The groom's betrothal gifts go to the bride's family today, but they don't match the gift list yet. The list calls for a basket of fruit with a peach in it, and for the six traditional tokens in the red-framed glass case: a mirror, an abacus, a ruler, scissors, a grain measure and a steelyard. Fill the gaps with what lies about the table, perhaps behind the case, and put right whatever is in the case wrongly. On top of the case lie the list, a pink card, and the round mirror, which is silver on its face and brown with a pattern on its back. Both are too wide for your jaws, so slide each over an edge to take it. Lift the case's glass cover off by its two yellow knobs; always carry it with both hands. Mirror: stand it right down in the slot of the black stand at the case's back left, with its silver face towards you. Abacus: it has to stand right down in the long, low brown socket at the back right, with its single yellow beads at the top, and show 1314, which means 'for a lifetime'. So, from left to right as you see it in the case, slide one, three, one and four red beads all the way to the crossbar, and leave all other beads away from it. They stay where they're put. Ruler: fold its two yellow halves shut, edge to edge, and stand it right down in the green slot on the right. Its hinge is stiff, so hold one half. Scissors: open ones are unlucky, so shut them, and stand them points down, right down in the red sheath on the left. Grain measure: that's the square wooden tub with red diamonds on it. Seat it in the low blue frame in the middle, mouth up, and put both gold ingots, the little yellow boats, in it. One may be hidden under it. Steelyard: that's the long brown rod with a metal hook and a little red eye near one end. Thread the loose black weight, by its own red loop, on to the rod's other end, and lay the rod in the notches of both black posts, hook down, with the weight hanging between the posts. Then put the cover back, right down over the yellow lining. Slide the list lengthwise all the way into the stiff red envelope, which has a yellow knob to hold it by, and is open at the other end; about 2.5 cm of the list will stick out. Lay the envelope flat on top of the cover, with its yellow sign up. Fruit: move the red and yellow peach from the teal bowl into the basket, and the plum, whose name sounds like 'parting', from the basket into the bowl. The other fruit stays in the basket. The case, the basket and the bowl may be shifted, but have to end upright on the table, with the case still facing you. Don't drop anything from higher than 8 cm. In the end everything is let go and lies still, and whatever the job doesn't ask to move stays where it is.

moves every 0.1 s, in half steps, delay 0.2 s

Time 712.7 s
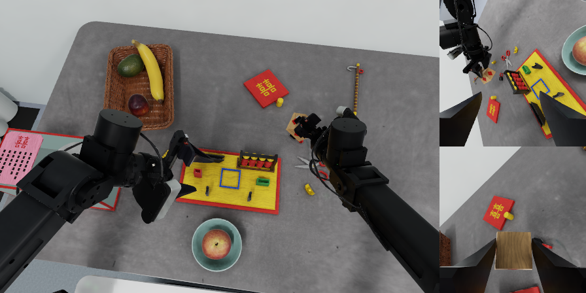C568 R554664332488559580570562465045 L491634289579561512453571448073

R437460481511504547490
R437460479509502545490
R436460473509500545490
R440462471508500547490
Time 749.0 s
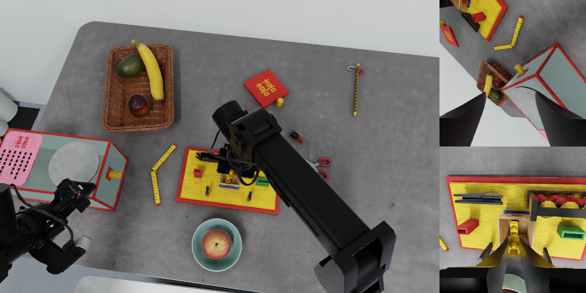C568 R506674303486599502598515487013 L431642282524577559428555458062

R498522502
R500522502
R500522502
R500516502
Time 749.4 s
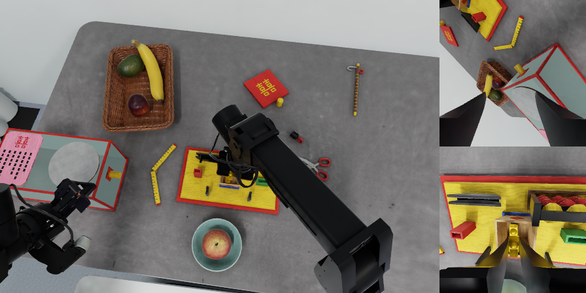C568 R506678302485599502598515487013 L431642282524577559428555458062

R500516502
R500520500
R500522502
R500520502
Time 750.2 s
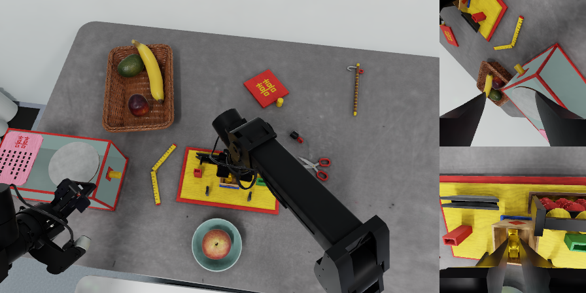C568 R506682303485599502598515487013 L431642282524577559428555458062

R502510500
R502510500
R502506500
hold
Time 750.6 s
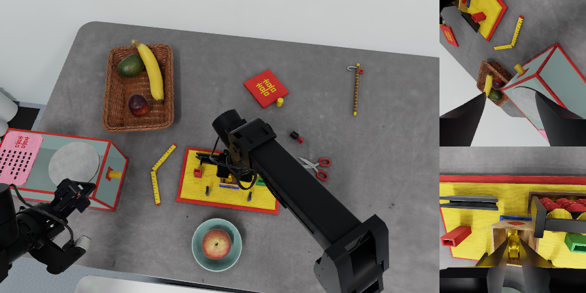C568 R506682303485599502598515487013 L431642282524577559428555458062

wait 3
R500502500500500500514
hold
hold
R500496502500500500492
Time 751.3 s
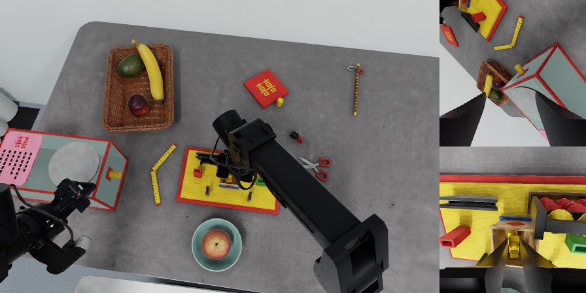C568 R506683303485599502598515487019 L431642282524577559428555458062

R500496502500500500491
R500496500500500500494
hold
hold
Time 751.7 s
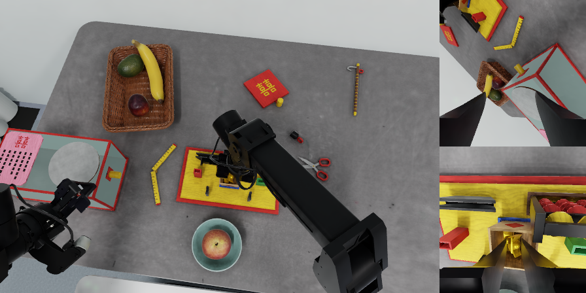C568 R506683303486599502598515487017 L431642282524577559428555458062

hold
R502468500
R506440499
R510410497500500500540
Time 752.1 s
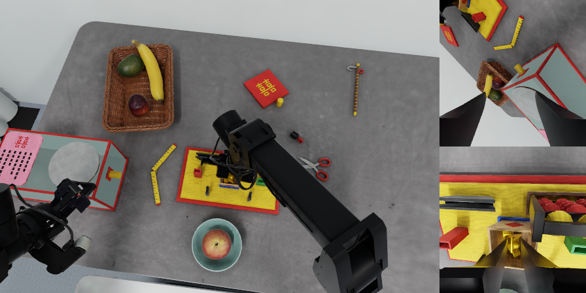C568 R506683303486599501598514487017 L431642282524577559428555458062

R511394495500500500540
R526394501500490502540
R539404506498482502535
R560442513496470504522
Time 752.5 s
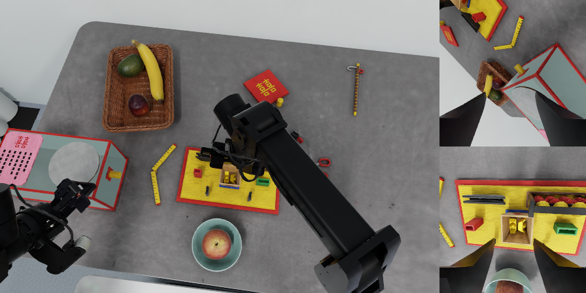C568 R507666304485599503598516488056 L431642282524577559428555458062

R568476510495462505508
R547492509496470504500
R543504509501468508500
R550512510501462512500
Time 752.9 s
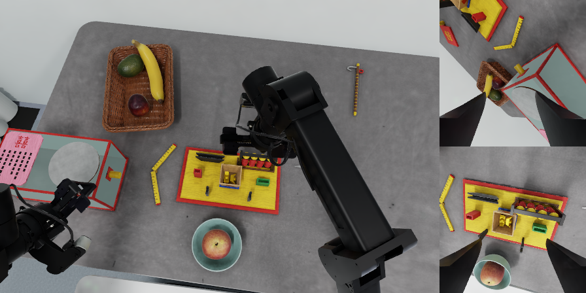C568 R518654307482598501598518503083 L431642282524577559428555458062

R540508514503472512500
R542506515510472513500
R544510511510464515500
R538506514509474511500
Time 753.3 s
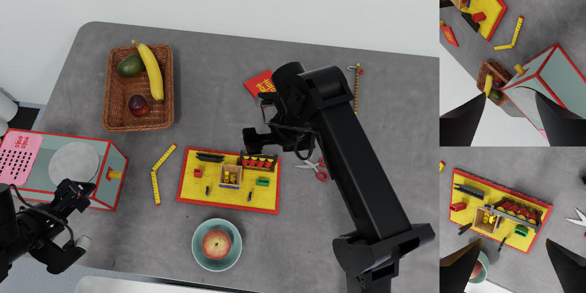C568 R527657309479598497596522518083 L431642282524577559428555458062

R542510511512472513500
R545514507514464516500
R537508510512474513500
R539510510516472512500
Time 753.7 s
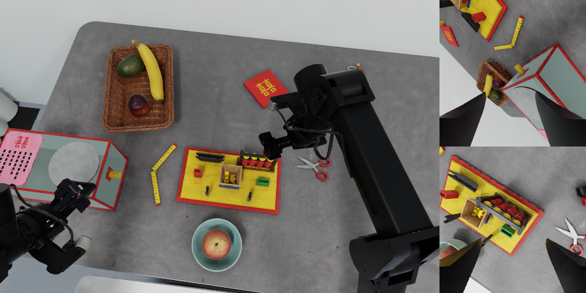C568 R536660311472596497588527538083 L431642282524577559428555458062

R541516505518464516500
R535512506514474513500
R539514506516474512500
R540518501520466516500
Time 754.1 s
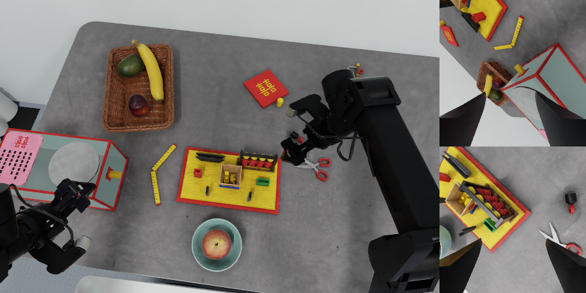C568 R546664312466594498579529554083 L431642282524577559428555458062

R537514504516476512500
R537514504519476512500
R538520500524468515500
R534514500518476512500
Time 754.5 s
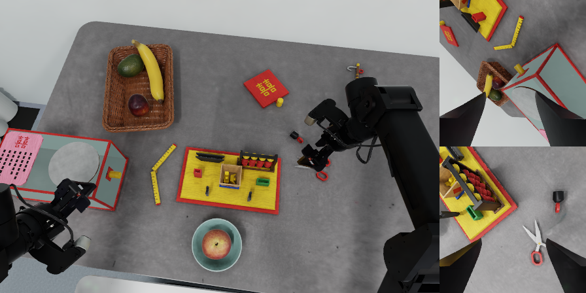C568 R555668312462592501568528568083 L431642282524577559428555458062

R536514500521476512500
R538522496526470515500
R532516498519478512500
R530512501523480509500
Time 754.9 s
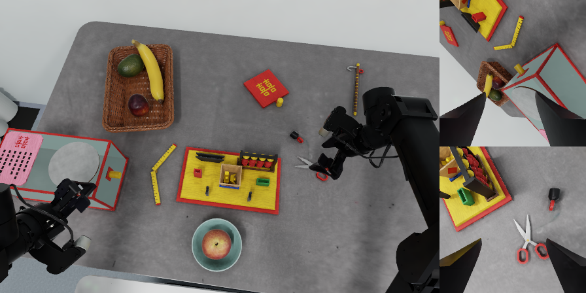C568 R563673311456590504555523580083 L431642282524577559428555458062

R524516495523476511500
R534516494521480510500
R526510497521482508500
R516508496519484508500
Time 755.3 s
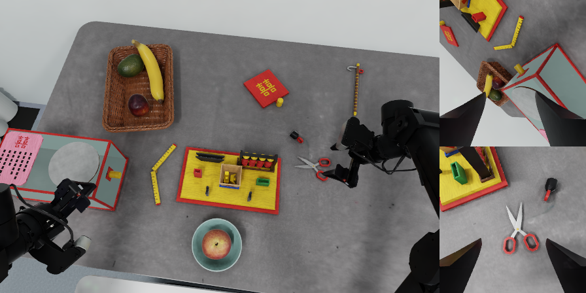C568 R570677310452587509545516588083 L431642282524577559428555458062

R512506497515486508500
R510502499513490509500
R504500498511492507500
R504502496509494507500
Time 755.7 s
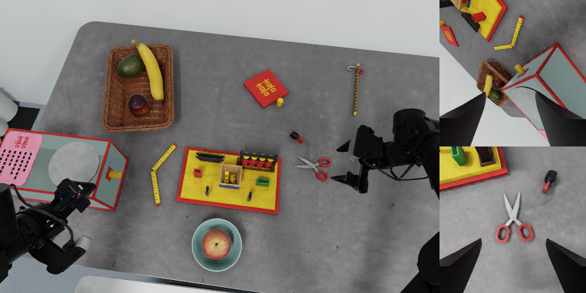C568 R576680309450585513536507593083 L431642282524577559428555458062

R504502498509494507500
R506500497511494507500
R504500498509494507500
R498498498507496505500
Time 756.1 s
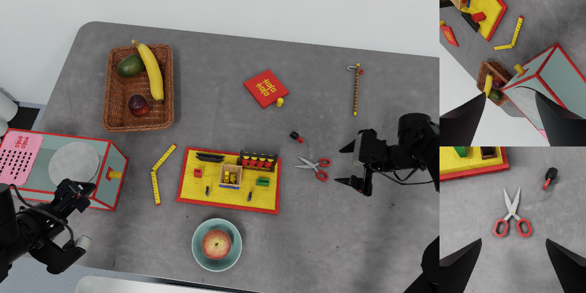C568 R579682309449584515532502595083 L431642282524577559428555458062

R492494501505498505500
R490494499503498506500
R490492499501500506500
R490492499501500506500
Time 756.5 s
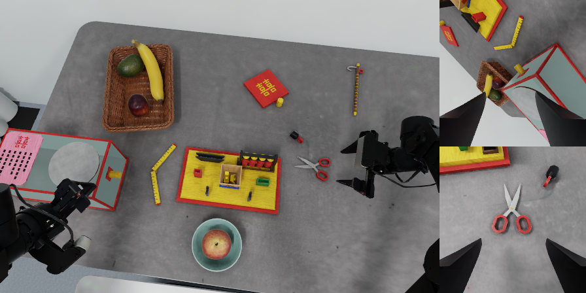C568 R580683309448584516530500595083 L431642282524577559428555458062

R490492499501500506500
R492494499
R496496498
R498498498
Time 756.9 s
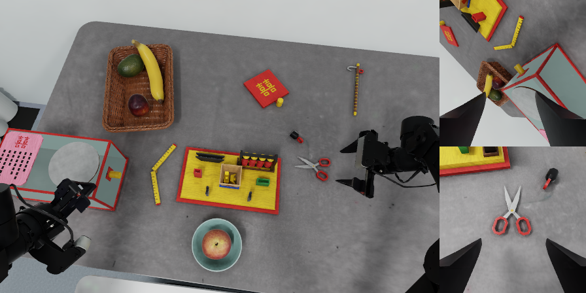C568 R580682309447583517530499596083 L431642282524577559428555458062

hold
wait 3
R490518503
R478534505
R477538509500502500500
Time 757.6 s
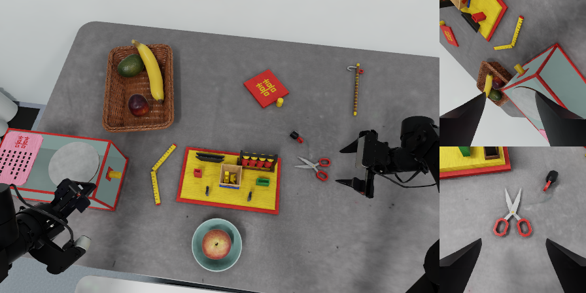C568 R579682308446583517530500596083 L431642282524577559428555458062

R483536510
R489532509
R489528507
R487526508
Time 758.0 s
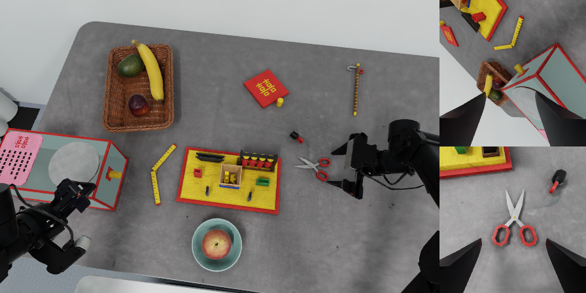C568 R575687309446582517530500595083 L431642282524577559428555458062

R487526508
R493520505
R498512502
R502508502500502500460
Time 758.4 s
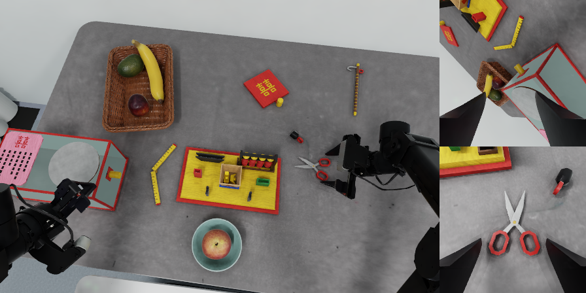C568 R572691310446582517530500595083 L431642282524577559428555458062

R502508502500502500460
R502506502500502500466
R502504500500500500485
R502504500500500500491
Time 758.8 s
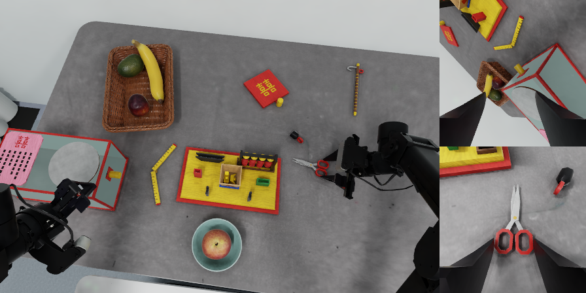C568 R572692310446582517530500595048 L431642282524577559428555458062

R502504500500500500491
R504504500500500500491
R504474500
R502442500
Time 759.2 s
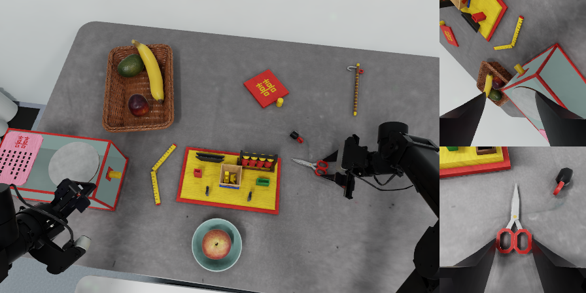C568 R572692310446582518531500595045 L431642282524577559428555458062

R500404500
R500378500
R496376498502496498490
R490382497500494496490
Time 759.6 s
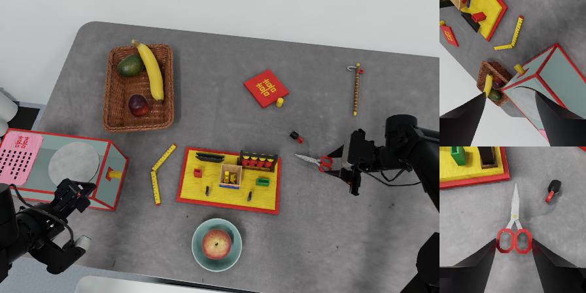C568 R572681311446582518531500595045 L431642282524577559428555458062

R474406499502484486490
R458428501507472477490
R452446506511466471490
R455454507511466471490
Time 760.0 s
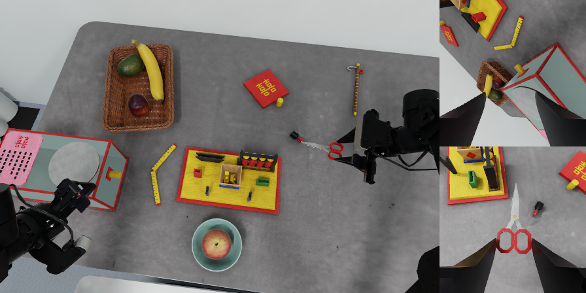C568 R570662313450585516525496597045 L431642282524577559428555458062

R459470507511468471490
R459482507511468471490
R457488509513468472490
R457490511515468472490
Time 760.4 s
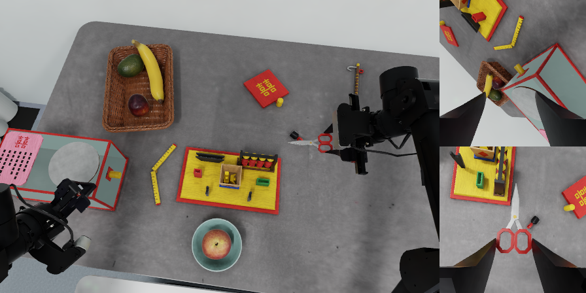C568 R561655315463592514502486599045 L431642282524577559428555458062

R455490511515468472490
R453488513517468472490
R451486514517468472490
R451484514519468472490
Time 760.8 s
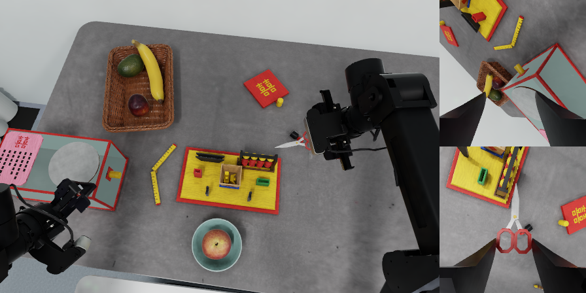C568 R552654316477596515479480596045 L431642282524577559428555458062

R451482512519468472490
R449478514519468474490
R447474512521468473490
R445474508521468473490
